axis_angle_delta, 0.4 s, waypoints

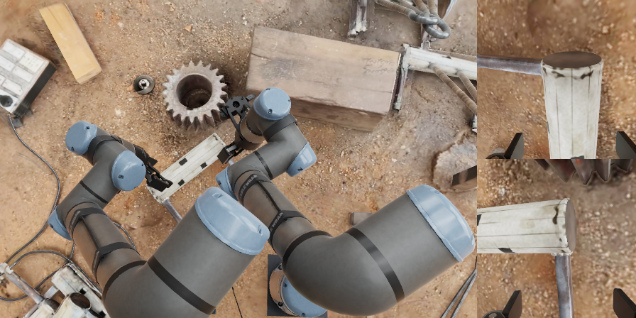R 357 25 93, -13 29 -95, 59 -75 -30, 87. L 291 230 96, -7 -41 -91, 75 59 -32, 88. Camera 60 -19 1260, 23 3 -97, 3 -100 -3

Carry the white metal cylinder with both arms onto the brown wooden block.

right position: -0.5 1.2 -3.5; rotation: -0.61 0.51 0.60 6.3; gripper: 8.7
left position: -1.4 0.3 -3.8; rotation: 0.61 -0.55 0.57 3.9
